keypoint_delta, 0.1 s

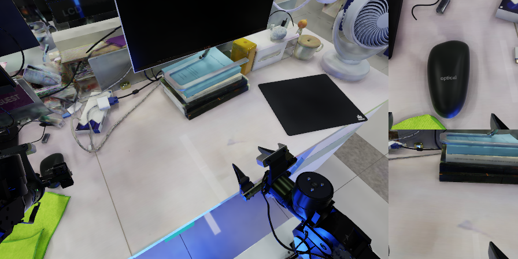R 146 508 281, -53 22 82, 83 -5 55, 88. L -395 522 227, -34 72 61, 90 5 44, 88. Camera 600, 0 80 60, 100 0 0

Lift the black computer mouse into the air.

L489524520502500500502500502
